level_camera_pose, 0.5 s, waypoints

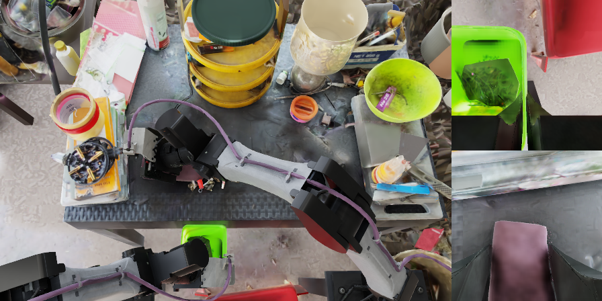R -171 784 256, -80 60 6, 3 -5 100, 63. L -57 872 1, 56 83 -4, 0 -5 -100, 1. Camera 815, 1 94 35, 100 -1 0
R457696314420560506503495600063 L486718250556583496500495400001

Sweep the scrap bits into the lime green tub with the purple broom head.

R458697304422563505504497600023 L486718250556583496500495400000
